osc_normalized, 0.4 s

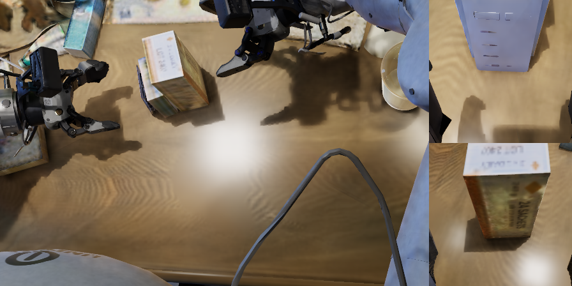R 432 -33 170, -24 91 -34, 97 26 0, 100. L 380 157 78, 25 -89 -38, -96 -27 0, 91. Camera 146 -200 851, 19 22 -96, 4 -98 -21

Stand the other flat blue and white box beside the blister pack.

[0.000, 0.000, 0.000, 0.000, 0.000, 0.000, -0.68, -0.095, 0.328, -0.008, 0.431, 0.116, 0.005, -0.64]
